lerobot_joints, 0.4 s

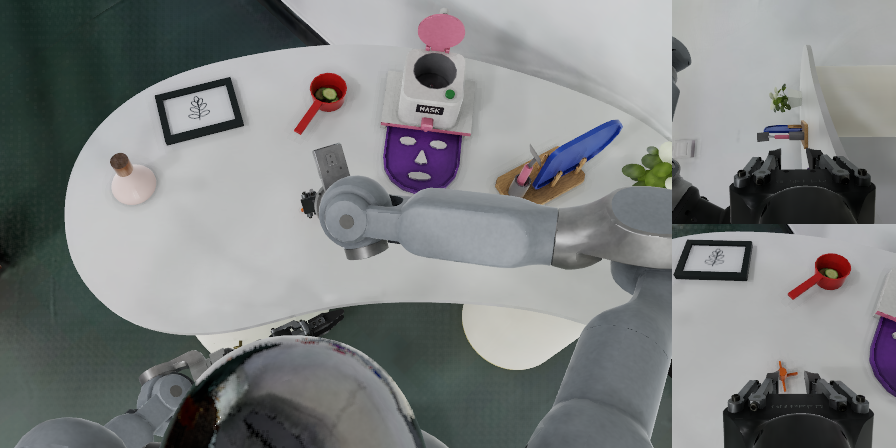R joints 5 65 -69 103 119 -20 62, 505 25 85, 50 18 -85, 35 -94 1, 29. L joints 95 -57 -6 -98 88 -24 -32, 291 -11 66, 49 -87 0, 0 0 -100, 31. Camera 2 -20 1143, 39 2 -92, 4 -100 0
{"right_j1.pos": 5.1, "right_j2.pos": 64.6, "right_j3.pos": -69.3, "right_j4.pos": 102.8, "right_j5.pos": 119.0, "right_j6.pos": -19.6, "right_j7.pos": 62.0, "right_grip.pos": 29, "left_j1.pos": 95.3, "left_j2.pos": -57.1, "left_j3.pos": -6.1, "left_j4.pos": -98.5, "left_j5.pos": 88.0, "left_j6.pos": -24.0, "left_j7.pos": -32.2, "left_grip.pos": 31}

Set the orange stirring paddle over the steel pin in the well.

{"right_j1.pos": 4.1, "right_j2.pos": 66.1, "right_j3.pos": -69.9, "right_j4.pos": 101.8, "right_j5.pos": 118.2, "right_j6.pos": -18.7, "right_j7.pos": 62.2, "right_grip.pos": 30, "left_j1.pos": 95.3, "left_j2.pos": -57.1, "left_j3.pos": -6.1, "left_j4.pos": -98.5, "left_j5.pos": 88.0, "left_j6.pos": -24.0, "left_j7.pos": -32.2, "left_grip.pos": 32}
